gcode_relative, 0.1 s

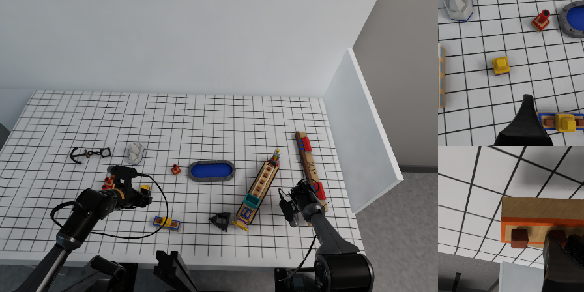R 235 -366 84, 12 -39 -91, 95 32 -1, 13. L 223 218 195, 51 -18 -84, -18 -98 10, 56. Camera -101 -35 988, 54 0 -84, 3 -100 2

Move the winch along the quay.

T1 G91 G1 X-2.8 Y1.2 Z-5.1 A-0.1 B0.0 C0.2 S0.0
T2 G91 G1 X0.0 Y0.0 Z0.0 A0.0 B0.0 C0.0 S55.5
